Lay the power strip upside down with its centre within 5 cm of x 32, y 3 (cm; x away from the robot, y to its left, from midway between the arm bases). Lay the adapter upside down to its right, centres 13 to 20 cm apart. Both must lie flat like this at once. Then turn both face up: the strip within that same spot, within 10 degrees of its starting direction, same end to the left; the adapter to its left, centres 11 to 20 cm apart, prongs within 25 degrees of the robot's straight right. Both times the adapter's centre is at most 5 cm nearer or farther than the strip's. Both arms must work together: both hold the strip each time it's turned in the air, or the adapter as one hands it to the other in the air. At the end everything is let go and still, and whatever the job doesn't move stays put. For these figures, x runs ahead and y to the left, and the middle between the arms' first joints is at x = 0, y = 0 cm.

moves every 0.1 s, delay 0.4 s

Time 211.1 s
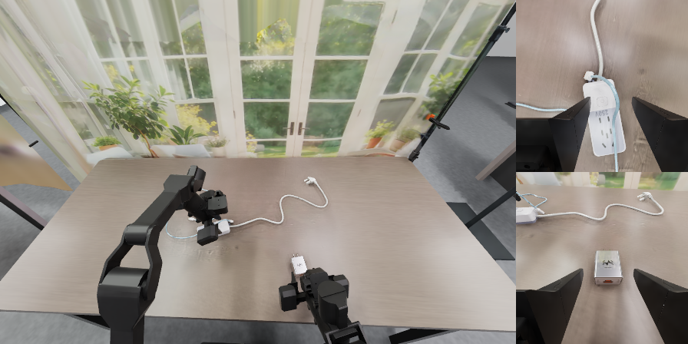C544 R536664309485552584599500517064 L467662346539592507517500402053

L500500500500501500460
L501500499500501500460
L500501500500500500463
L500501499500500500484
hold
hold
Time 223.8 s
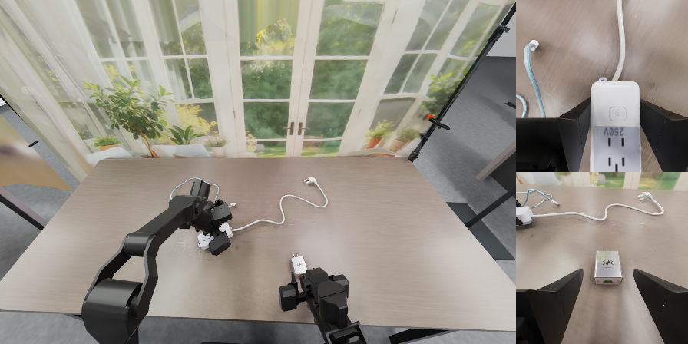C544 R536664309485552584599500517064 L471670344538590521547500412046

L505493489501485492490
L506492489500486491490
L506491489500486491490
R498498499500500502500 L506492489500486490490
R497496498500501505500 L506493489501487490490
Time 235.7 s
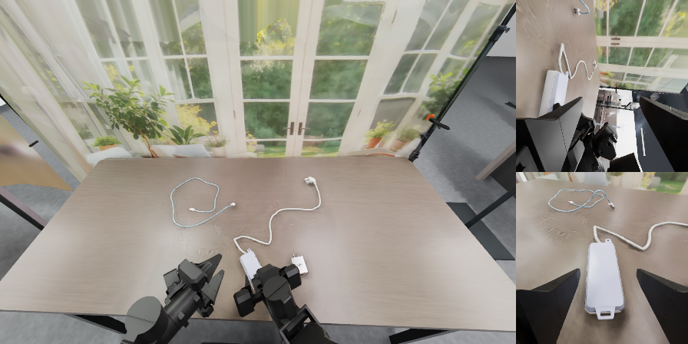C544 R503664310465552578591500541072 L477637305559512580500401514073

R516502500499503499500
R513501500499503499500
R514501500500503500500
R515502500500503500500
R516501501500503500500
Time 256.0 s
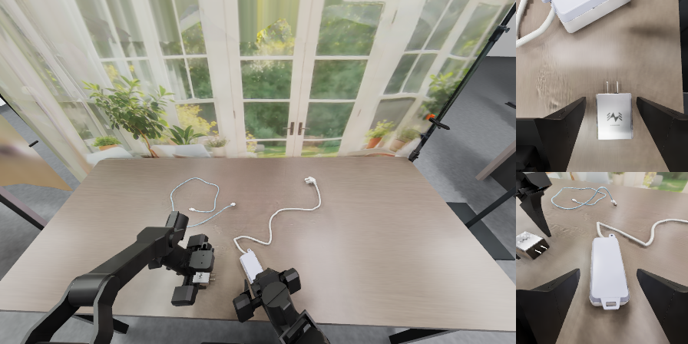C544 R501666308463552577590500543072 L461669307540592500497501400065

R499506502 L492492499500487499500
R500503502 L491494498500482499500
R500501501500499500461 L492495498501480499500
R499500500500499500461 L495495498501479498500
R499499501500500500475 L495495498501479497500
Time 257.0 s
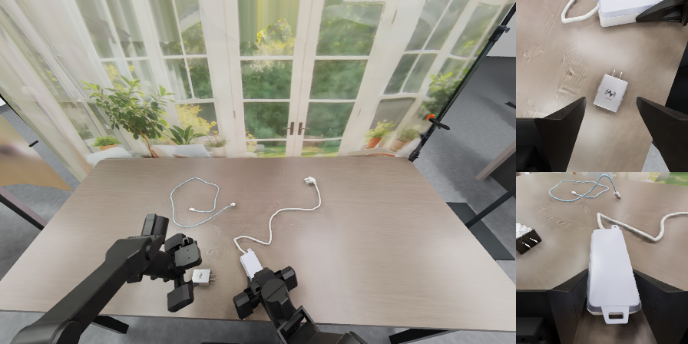C544 R499672310461552576589500546047 L454661306539590521541503409065

R500485498498502508490 L505494497502481492500
R500484497498503512490 L506494497501481491500
R500485495496503515490 L507494497501482490500
R500486494496503516490 L509493497502482489500
R500485495496504517490 L511493496501483487500
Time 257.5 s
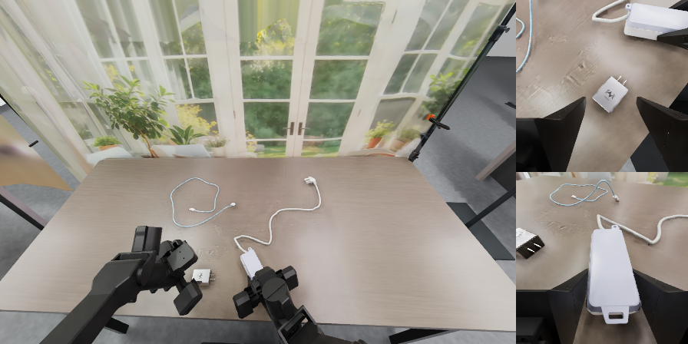C544 R500667310460551576590505544047 L455658305538585537570500429065

R500485494495504517490 L512493496501484486500
R500485494494504518490 L512493497501486486500
R500485494494503519490 L513494497501487486500
R500486494494503519490 L514494497501488486500
R500486494494503520490 L514495496500489486500
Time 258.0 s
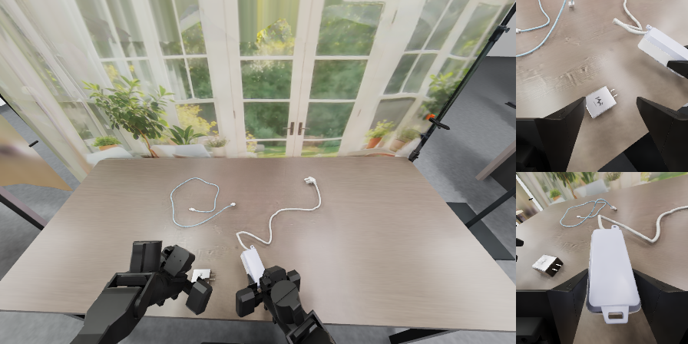C544 R500660308453544576588532536047 L460654304540576551587486453065

R500487493493502520490 L513494497500491486500
R500487493493502520490 L513495497500492486500
R499487493492501520490 L513494497499492485500
R500489493492501519490 L514494497499493485500
R501488493492501519490 L514495497499494485500
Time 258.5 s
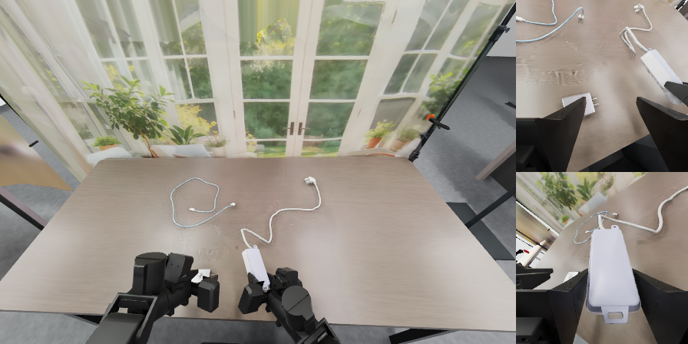C544 R499654304444535575574563525047 L467651303545565561589465471065

R500489493492501519490 L514496496498494485500
R500488493491500520490 L513494497498495485500
R500488493491499520490 L513495497497495484500
R500489492491498519490 L513495497498495484500
R500488492491498519490 L515495496497496483500
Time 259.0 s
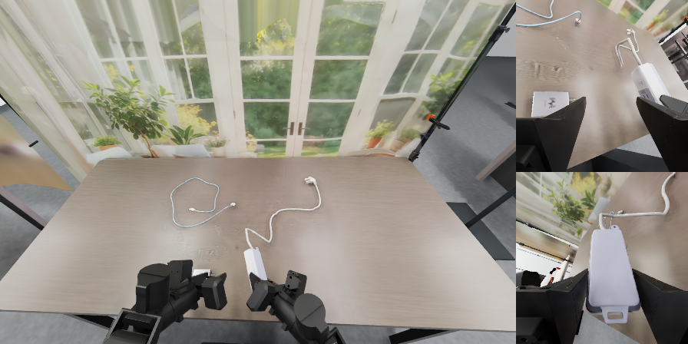C544 R499649301437527573552584514047 L473649302552554566582445481065

R500487492491498518490 L513495497496497483508
R500488493491498517490 L512494497497498484508
R500492495494498511490 L508497498498499490505
R500494497496499507490 L508497498497499490500
R500494497496499506490 L508497498496498489500
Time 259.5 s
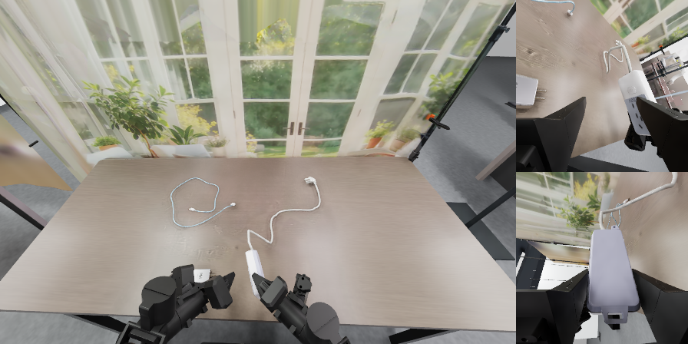C544 R499643298430515569521598500047 L480646300560541569564424490066

R500494497496499507490 L509497497496498488500
R500496498498499504490 L505498499498499493500
R500498500 L504499499498500493500
R499498500500500501490 L505498499498500492500
R500498500 L506497498497500491500
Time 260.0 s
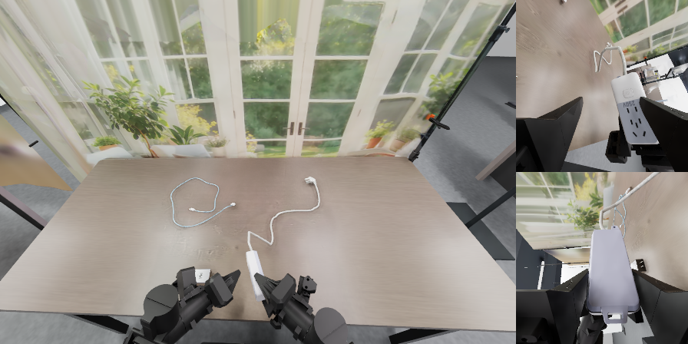C544 R499639296426509567503599490047 L485643299565531569547412496073

R500499500499500502490 L506497498497500491500
L504500498498500494500
L503499498498500494500
L503498499498499494500
L504499498497500494500
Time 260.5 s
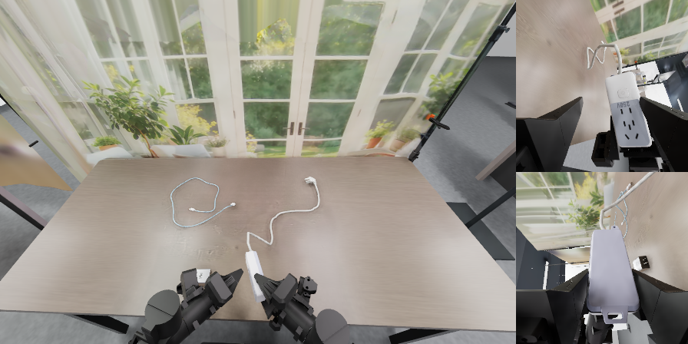C544 R499639295426508567500599489047 L488642299569524569534406499073

L504498499497500493500
L503499499497500493500
L503499499498500494500
L503498499498500494500
L503499498497500493500
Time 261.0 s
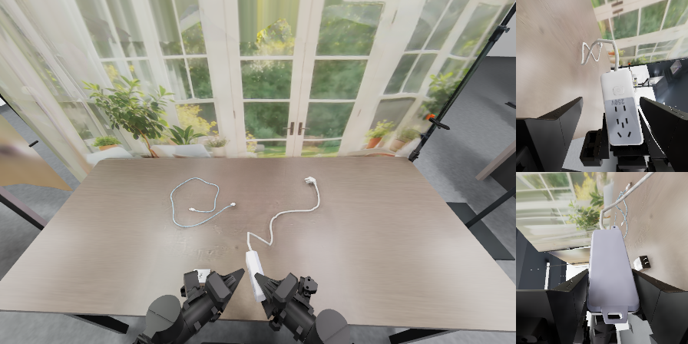C544 R499638295426507567499599488047 L490641298571519568523403503073

L504497498497500492500
L504498498497500492500
L502499499498500496500
L501500499498500497500
L502499499498500496500
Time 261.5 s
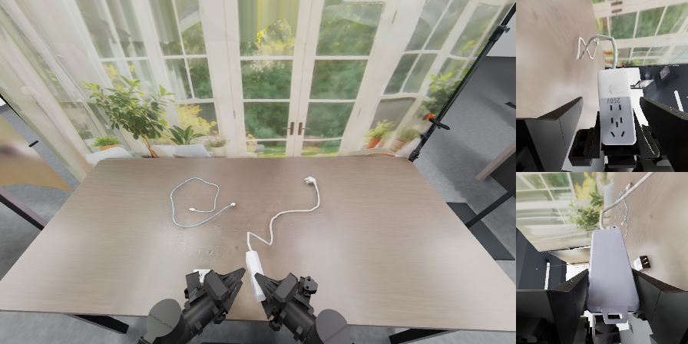C544 R499638295426507567499599488047 L492640298573513567512401506073

L502499500499501497500
hold
hold
hold
hold
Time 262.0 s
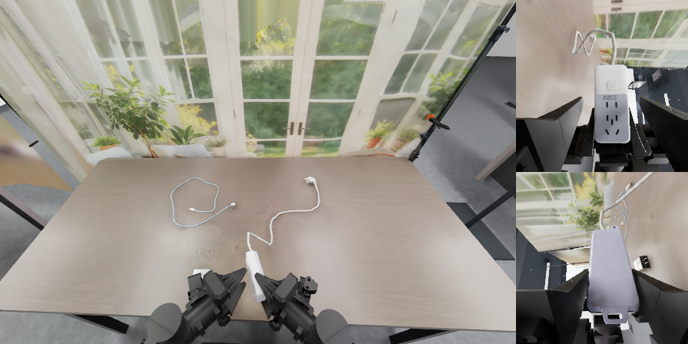C544 R499638295426507567499599488047 L493639297574509567503401510073

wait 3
L503500502
L506500505
L510501508
L511500510500501500500
L511500510
L510501509
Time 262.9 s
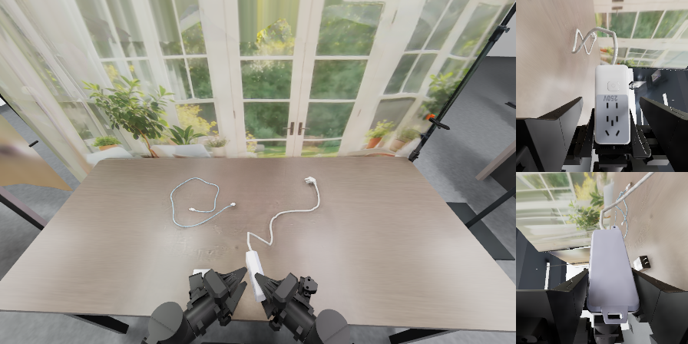C544 R499638295426507567499599488047 L494639298574509566503401510073

L509501508
L507500507
L504501504500501500461
L501500501500501499461
L499501500499500500476
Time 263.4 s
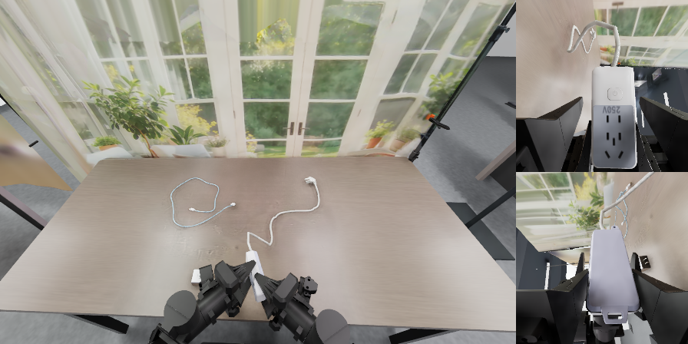C544 R499638295426507567499599488047 L499639303575509566504401510073

L500501500499500500487
L500500500500500500488
L500499500500500500488
R500499500500500500526
R500500500500500500526
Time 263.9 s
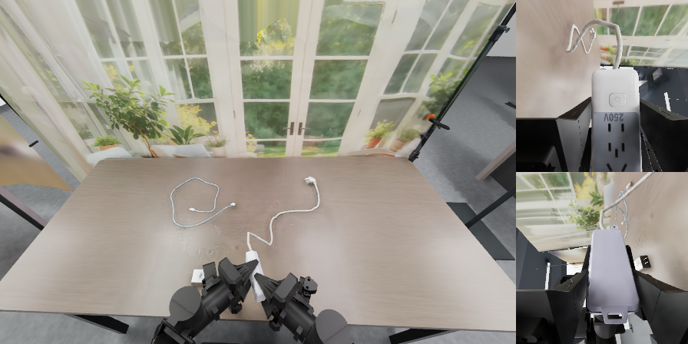C544 R499638295426507567499599488047 L500640304575510565504401510046

R500500500500500500521
hold
hold
hold
hold
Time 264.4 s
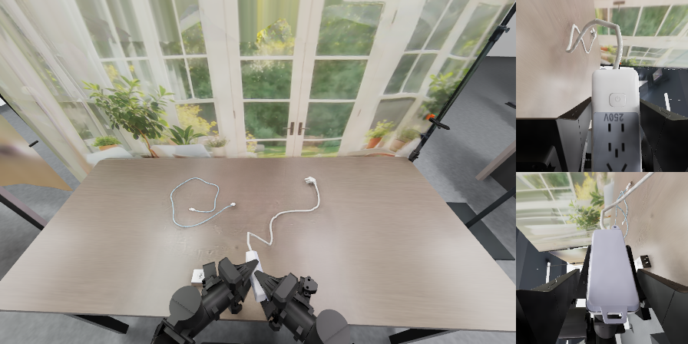C544 R499638295426507567499599489075 L500640304575510565504401511046

hold
R503500500
R505500499
R510501499500502499500 L500501501
R512500498500503500500 L500502500501500502490
R514501497500504500500 L500502500501500503490
R514500499500504500500 L499504502504500509490
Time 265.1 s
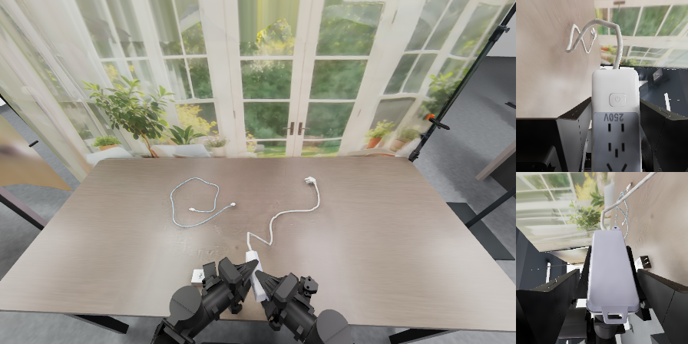C544 R500638295426507567499599488072 L500640304575510565504401511046

R515500502500504499500 L499508503506501516490
R515499504500505500500 L500509503507502519490
R513499505500505500500 L500510502507503520490
R513499506500505500500 L499510503507504520490
R514499508500505500500 L500510503507504519490
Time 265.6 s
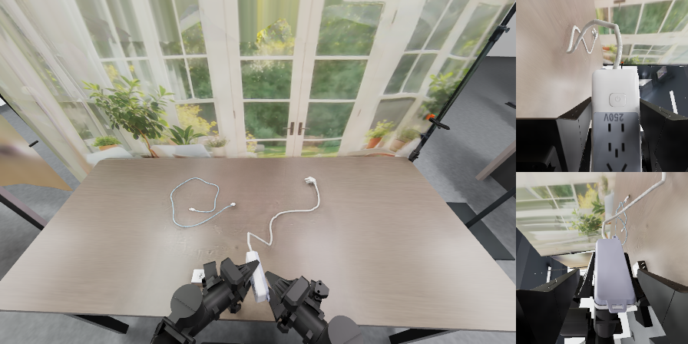C544 R506638295430507571498599489072 L500641304575514565512401508046

R513498507499505500500 L500509503507505519490
R513498507499505500500 L500509502506506519490
R511498507500505500500 L500509503506507519490
R510498506500504500500 L500510503506508519490
R507499504 L500510502506509518490
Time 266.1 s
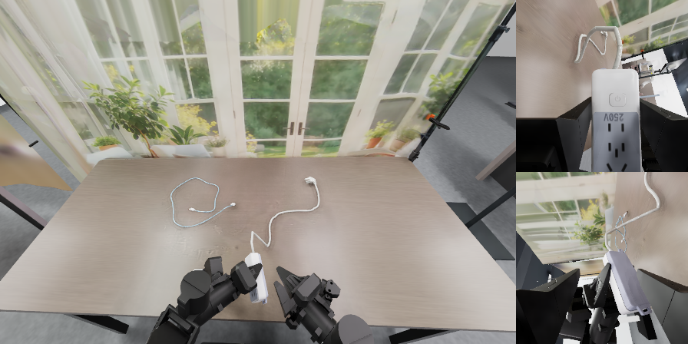C544 R513637298436507577498599489072 L500646305572532562544411495046

R505499503 L499509503506509518490
R502500501 L500509502505510518490
L500509503505510518490
L499510503505511517490
L500510502505512517490
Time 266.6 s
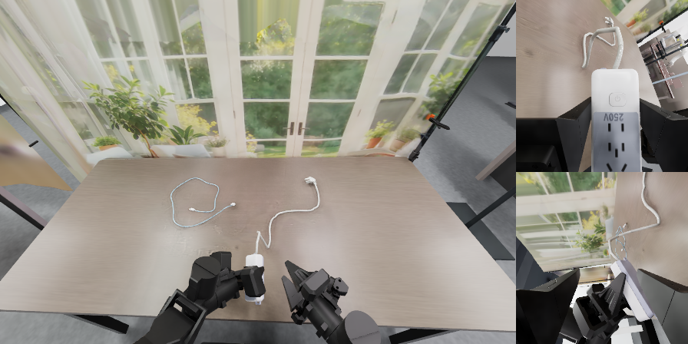C544 R518636301441508581497599489072 L500651306567548557569430478046

L500510502504513516490
L499511502504513516490
L499510503504513516490
L500510502503514515490
L500509502503515515490
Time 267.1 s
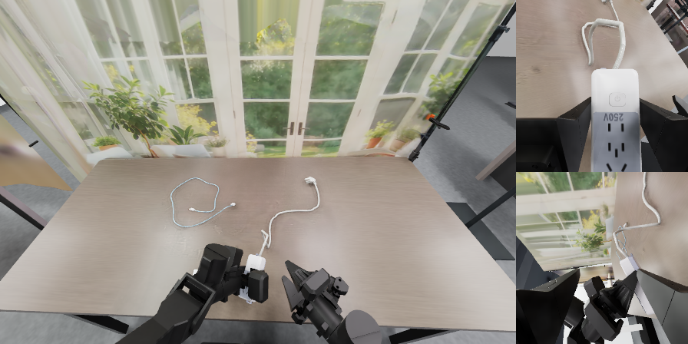C544 R518636301441507580497599489072 L500656307560565547580458457046

L499510502503515515490
L499509502502516514490
L499510502502516513490
L499510502501516512490
L499510502501516512490
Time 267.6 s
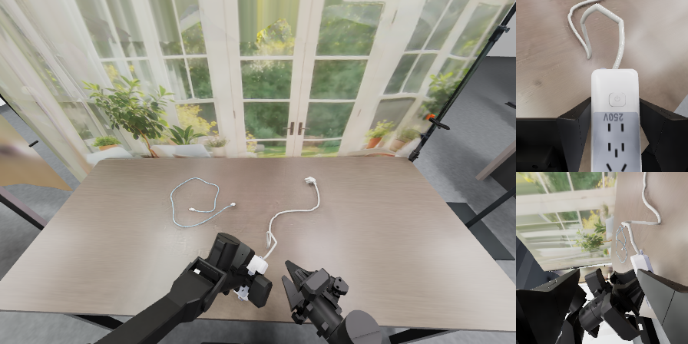C544 R518636301441507580497599489072 L499660308553576538575479437046

L500506502501511508490
L500506501501510506490
L499507501500511507490
L499507501500511507490
L500506501500509505490
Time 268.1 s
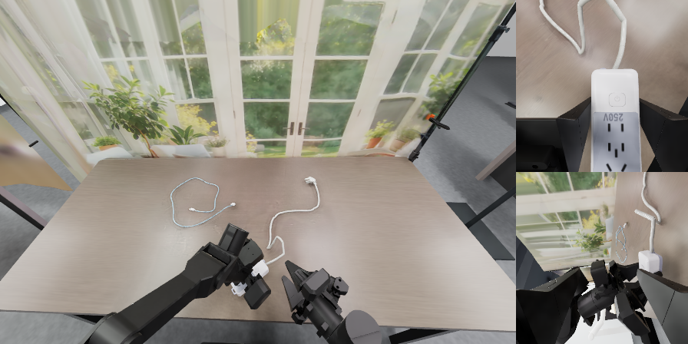C544 R518636301441508580497599489072 L499664309544586526556496417046

L500506500500507504490
L499506501500506504490
L500505501500506503490
L500504501500504502490
L500505500
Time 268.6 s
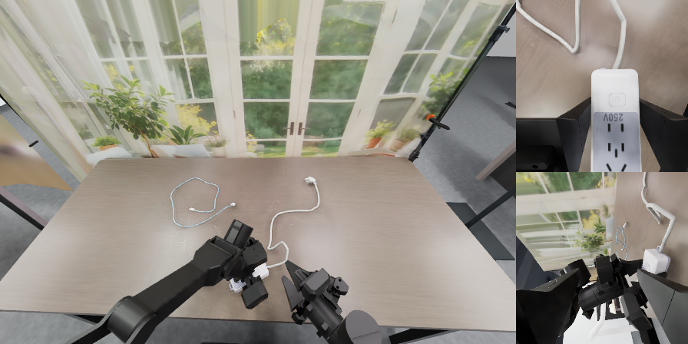C544 R518636301441508580497599489072 L499667309541589519544499410046

L500505500500502501490
L500506500
L500505500
L499506500499501501490
L499506500
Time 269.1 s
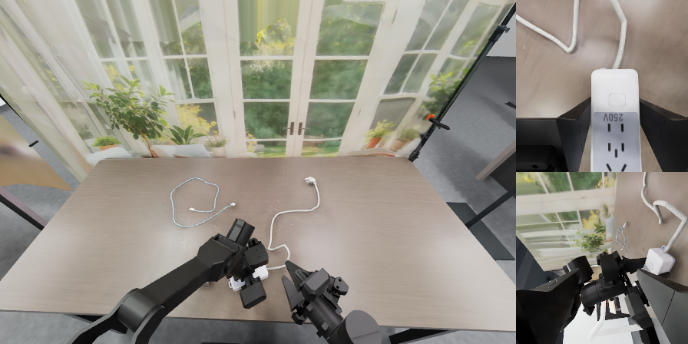C544 R518636301441508580497599489072 L499669310539591516537501407046

L500505500500501501527
L500503499500501501527
L500502499500500500520
L499502500
L499503499
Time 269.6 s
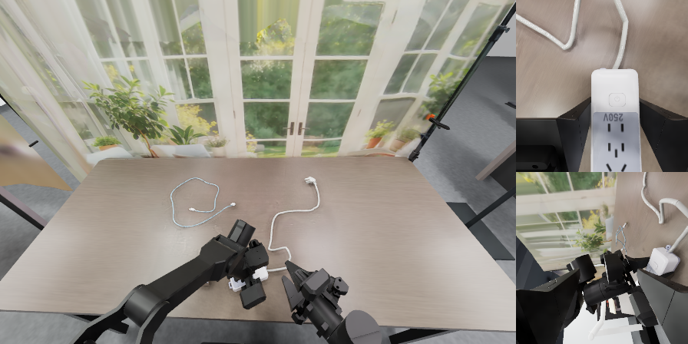C544 R518636301441508580497599489072 L499671310538591515535501407052

hold
hold
hold
hold
hold
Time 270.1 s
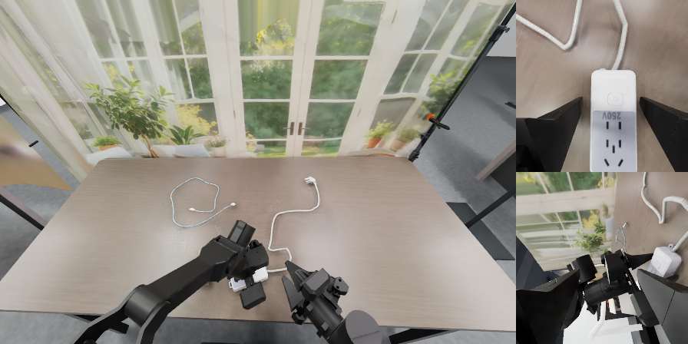C544 R518636301441508580497599489072 L499671310538591516535502406073

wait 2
L498496499
L496492499
L495488498
L495487498
L494486498
L494486498
L494485498
L494485498
L496486498
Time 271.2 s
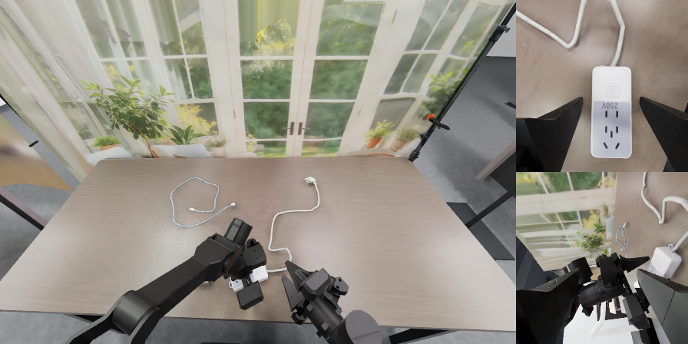C544 R518636301441508580497599489072 L496667309538591516536501407073

L497490498
L497492499
L499495500
L500498500
hold
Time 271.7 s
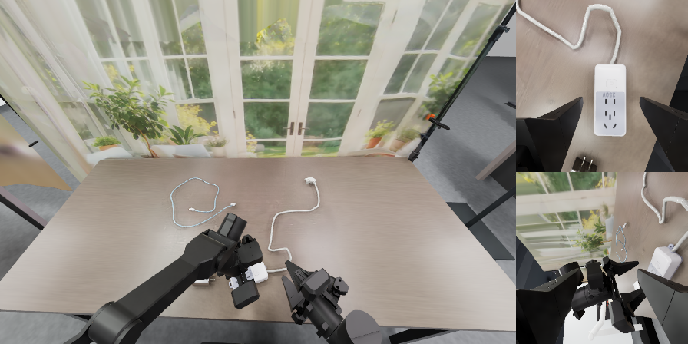C544 R518636301441508580497599489072 L494660308538591515536501407073

hold
hold
hold
hold
hold
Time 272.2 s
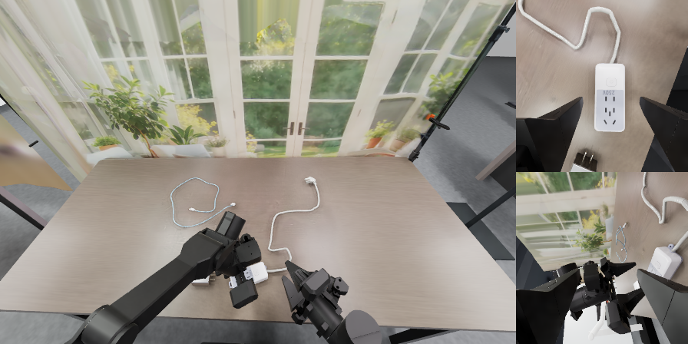C544 R518636301441508580497599489072 L493659308538591516536501407073

hold
hold
hold
hold
hold
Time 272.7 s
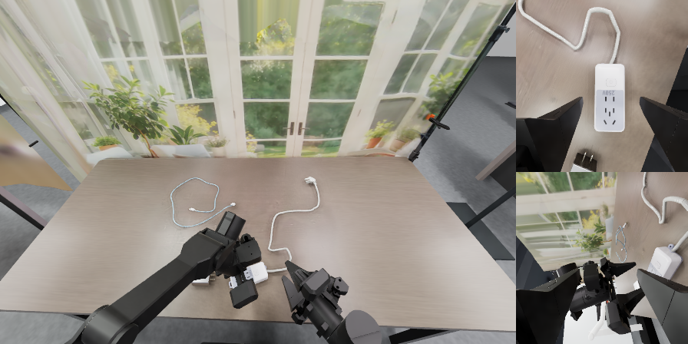C544 R518636301441508580497599489072 L493659308538591516535501407073

hold
hold
hold
hold
hold
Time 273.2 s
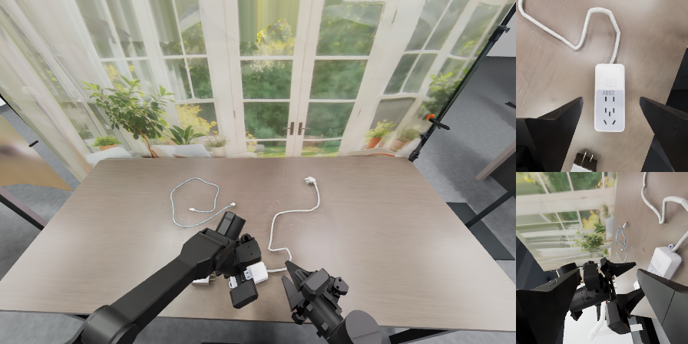C544 R518636301441508580497599489072 L493659308538591516535501407073

done
